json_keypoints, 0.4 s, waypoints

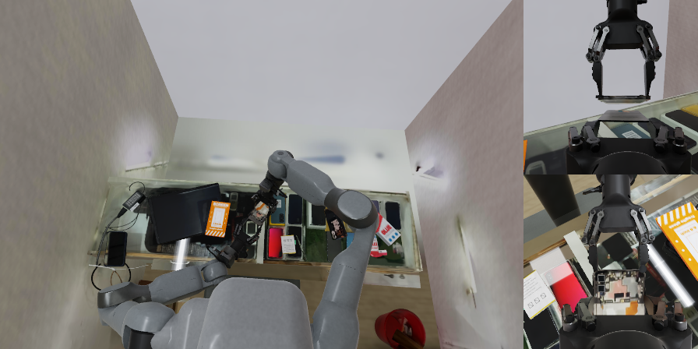R 459 -24 115, -35 20 -92, 50 86 0, 70. L 428 -4 85, 85 -49 -19, -50 -87 -1, 69. Camera 74 -36 1360, 42 1 -91, 6 -100 1
{"right": {"points": [501.1, -48.3, 224.7, 436.8, -63.1, 114.8, 482.0, 14.6, 114.7]}, "left": {"points": [325.7, 54.4, 107.9, 406.1, -42.5, 85.1, 450.1, 34.4, 85.6]}}

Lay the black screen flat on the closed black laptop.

{"right": {"points": [502.0, -53.3, 225.2, 441.6, -61.8, 115.3, 479.3, 3.0, 115.1]}, "left": {"points": [325.5, 57.5, 110.2, 407.6, -36.7, 88.5, 448.4, 34.7, 88.8]}}
